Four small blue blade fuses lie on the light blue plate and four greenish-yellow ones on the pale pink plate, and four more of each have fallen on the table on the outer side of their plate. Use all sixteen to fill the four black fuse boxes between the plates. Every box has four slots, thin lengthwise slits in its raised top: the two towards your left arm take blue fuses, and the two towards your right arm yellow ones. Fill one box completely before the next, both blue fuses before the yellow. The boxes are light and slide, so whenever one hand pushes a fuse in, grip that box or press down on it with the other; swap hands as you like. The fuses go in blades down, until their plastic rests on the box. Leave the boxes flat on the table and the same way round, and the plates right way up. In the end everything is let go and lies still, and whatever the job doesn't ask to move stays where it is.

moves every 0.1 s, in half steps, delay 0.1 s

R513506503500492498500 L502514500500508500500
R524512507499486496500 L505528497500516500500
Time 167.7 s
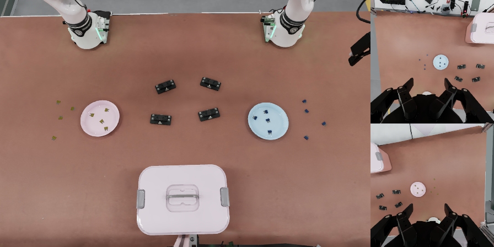C570 R349640341503600503401503515090e364592453 L619636340500600501400500494089e628591454

R548524514500470492460 L509554494500522500460
R570534519499460488460 L514574491498526500460
R586540526497458484460 L519590492498526500460
R593542530495460485460 L523596493498524500462
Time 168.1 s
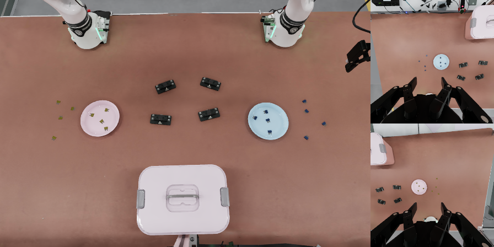C570 R356644341506600506400506499056e364592454 L620646338500600501400500505058e629591454

R590538537493462485463 L522592497498520500477
R592536543493464485470 L522590499498520500487
R592534545493466485483 L522588499498520500500
R592536545493468485500 L522590499496520501500
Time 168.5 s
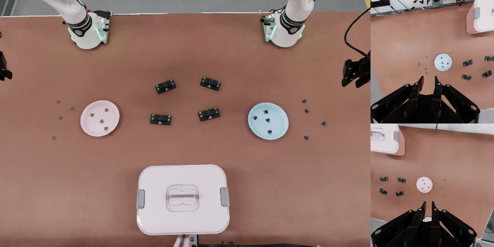C570 R367650344510599507402511483019e365591457 L622659337500600502401500514035e629591454

R570526538492476490500 L518566500496514499500
R569528536492476490500 L518568500498514498500
R574530537491474488500 L520570498498516498500
R584534538493470485500 L521582493498518498500
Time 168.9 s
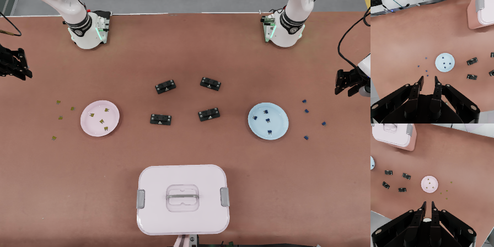C570 R378655347513599507406514470019e366591461 L624671336500600501402499521035e629591454

R569526534493476487500 L521568493498514498500
R571526535491476488500 L523572491498514498500
R573528535491474488500 L523576491498516498500
R583532539491470486500 L524584488498518498500
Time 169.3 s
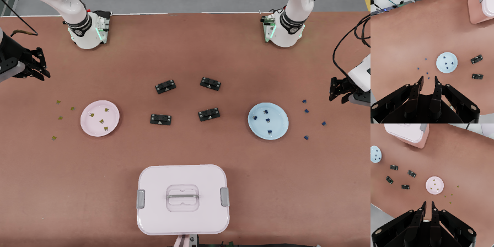C570 R388661350516598507411518457019e367590463 L625682336499600501404499527035e629592453

R567524534492476490500 L521568491498514498500
R569526534491476488500 L523572491500516498500
R573526535491476488500 L522576489498516498500
R582530537491472486500 L524584488498518498500
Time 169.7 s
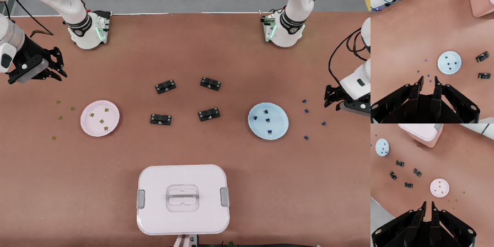C570 R400667353520598508419521444019e367590465 L627695334499600501406498535035e630592448

R565522535491478488500 L520570489498514498500
R567524534491476488500 L521572491500516498500
R571524533491474486500 L522576489500516498500
R580530535489472486500 L524584487498518498500
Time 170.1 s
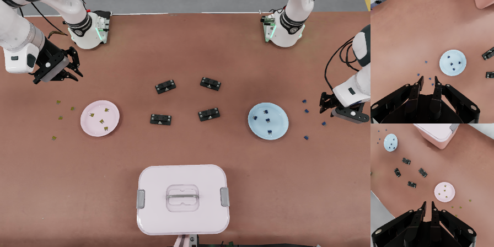C570 R410672356523597508428522434019e368590466 L629707333498600501409498541035e630594443

R565522533491478488500 L522568489498516498500
R567524534491478488500 L522574489497516497500
R571524533491476486500 L520576489497516497500
R579528533488472484500 L522584489497518497500
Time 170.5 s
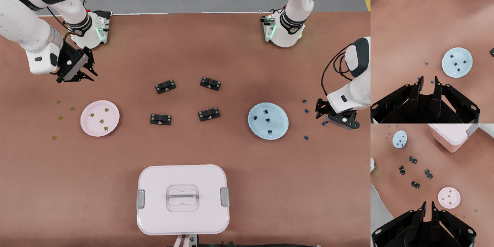C570 R419676359525596509437523426019e368590466 L631717332498600501411498546035e631596438

R564522529491478488500 L521568491500516498500
R566526530491478488500 L523572491500516498500
R570528529491476488500 L522576487500516498500
R580534529489472486500 L524584487497518497500
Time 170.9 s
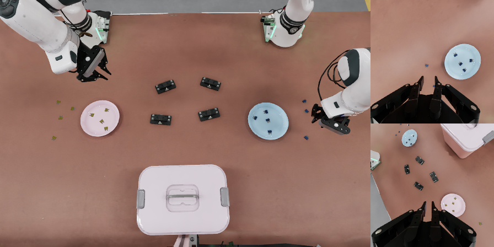C570 R430682363529595509449523417019e369590467 L633730331498600501415498553035e631599431

R564526522491478488500 L520568489497516497500
R568530522491478488500 L518564490497516497500
R574534518491476488500 L517558492500518498500
R584540520491472486500 L518558490498520498500
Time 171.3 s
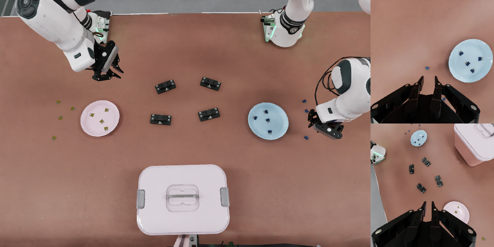C570 R439685366532594508459521411019e370590466 L634740330498600501418498558035e632602425

R569532517493478487500 L516544490498516498500
R571534517493478487500 L514540491498516498500
R573534516491476488500 L512536491500516498500
R584538520489472486500 L510536490498518498500
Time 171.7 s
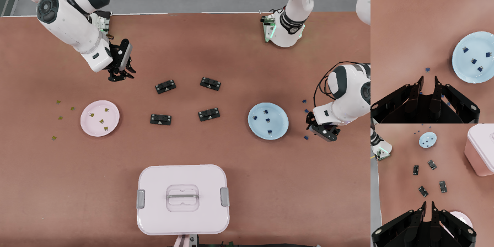C570 R451691369536593509473519406019e372591463 L635748330498600501423498564035e633605420

R567532518492478490500 L508526488498516498500
R572534519492478490500 L507520486498514498500
R574534518491478488500 L506514488498512498500
R584538520489474486500 L505512487498512498500
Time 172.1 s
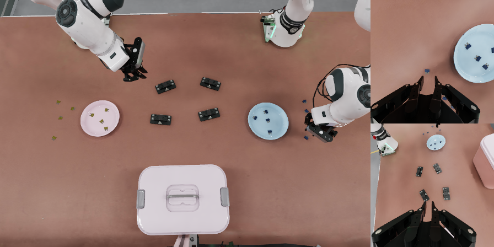C570 R460696372538592509484516403019e374591461 L636752331498600501427498568035e633607418

R567530516491480488500 L505508487498510498500
R569534517491478488500 L505506487498506498500
R573534516489478488500 L506502488
R584536518489474486500 L506500488
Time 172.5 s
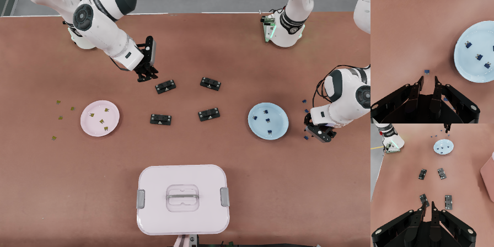C570 R471702375541591510498512401019e378592456 L636753330498600501428498570035e633607417

R571528515491480488500 L506498488
R575530514491478488500 L506498488
R580530511489478486500 L506498488
R593532512487474487500 L506500488
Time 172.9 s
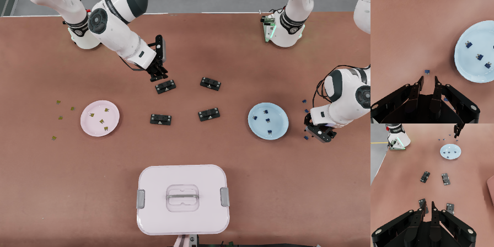C570 R480707379544589510510506401019e382594453 L636753330498600500429499570035e633607417

R578526509489480488500 L504500491
R582528510491480488500 L501502496
R586530509489478486500
R595534512486474485500
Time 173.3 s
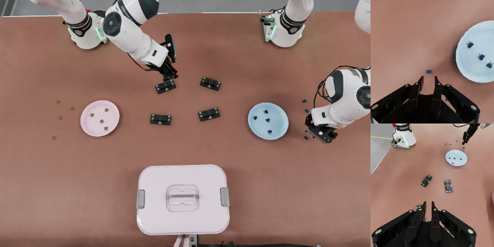C570 R490712381547588510521500402019e387596448 L637753329499600500429499570035e634607417

R579526507491480488500
R582530510491480488500
R586530509489478486500
R595532512486474485500
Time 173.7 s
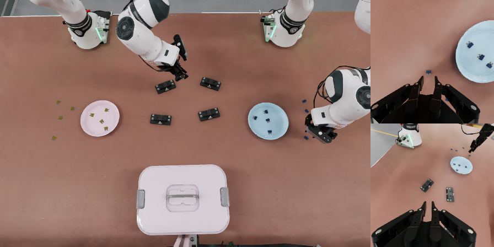C570 R499717384549587511531495405019e391599444 L636753329499600500429499571035e634607417

R576524508489482488500
R574524508489480486500
R569522505487480487500
R567518506486478485500
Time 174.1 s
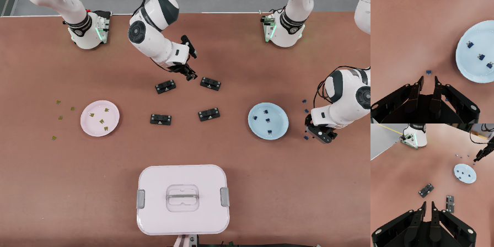C570 R510722387552585512543486411019e397603439 L636753329499600500429499571035e634608417

R558514503489484488500
R552512503489484488500
R545510500489484488500
R541506499489484488500
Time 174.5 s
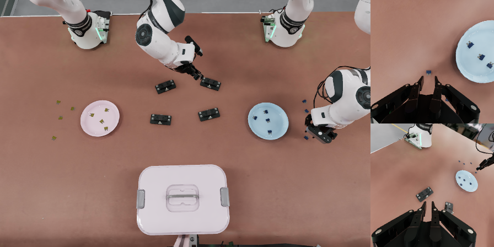C570 R516725388554583512551479416019e400606436 L636753329499600500429499571035e634608417

R537504500489486488500
R534504496491488488500
R528500496493490489500
R525500494489484488500
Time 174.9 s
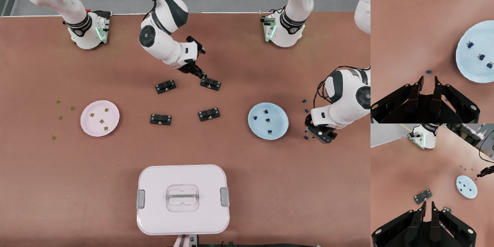C570 R519727389556582512556473422019e402608434 L636753329499600500429499571035e634608417

R527500494484478485500
R525498494484478485500
R521498493491486488500
R517496492496494491500
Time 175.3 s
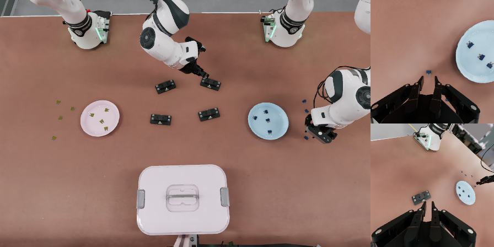C570 R521727390559580513563465430019e402609431 L636753329499600500429499571035e634608417

R515494493499498494500
R513492493
R513492495
R511494495
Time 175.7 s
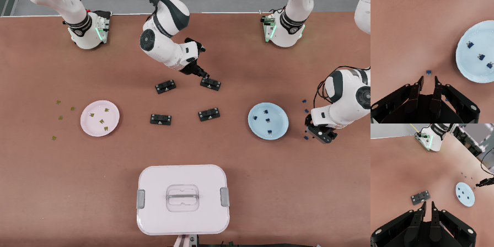C570 R522727389559580513563464431019e402609430 L636753329499600500429499571035e634608417

R511494495
R511494495
R511494495
R511494495
R511494495
R509494496
R507498496
R503500497
hold
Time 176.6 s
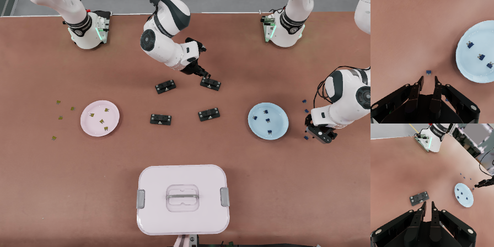C570 R523727389560579513563463431019e402610430 L636753329499600500429499571035e634608417

hold
hold
hold
hold
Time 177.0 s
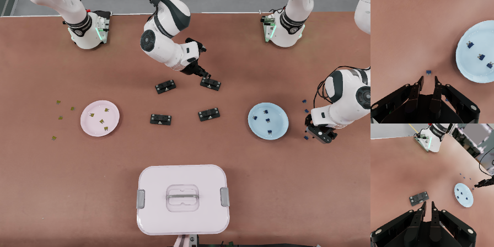C570 R523727389560579513562463431019e402610430 L636753329499600500429499571035e634608417

L501512494
L500520490
L500522490
L500524490
